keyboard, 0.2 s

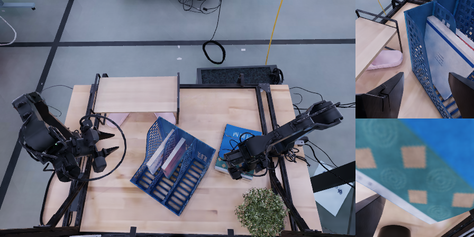R 280 1004 185, 13 94 -33, 94 0 35, 79. L -248 718 248, 72 59 37, 44 2 -90, 43. Camera 1041, -3 91 42, 100 3 0

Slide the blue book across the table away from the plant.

R> d4 r1 w11 q2 x1
